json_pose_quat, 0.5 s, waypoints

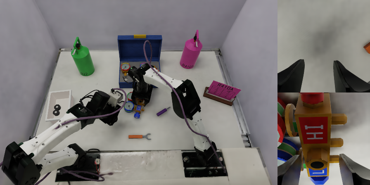R 306 -4 45, 2 0 -100, -24 -97 0, 47. L 192 138 110, 41 -43 -80, -62 -78 10, 35. Camera -173 20 939, 52 -1 -85, -2 -100 0
{"right": {"position": [0.306, -0.004, 0.045], "rotation": [0.001, -0.992, 0.123, -0.010], "gripper": 0.047}, "left": {"position": [0.192, 0.138, 0.110], "rotation": [0.146, 0.901, -0.299, 0.277], "gripper": 0.035}}

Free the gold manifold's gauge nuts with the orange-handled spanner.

{"right": {"position": [0.305, -0.005, 0.107], "rotation": [-0.001, -0.993, 0.120, -0.012]}, "left": {"gripper": 0.034}}
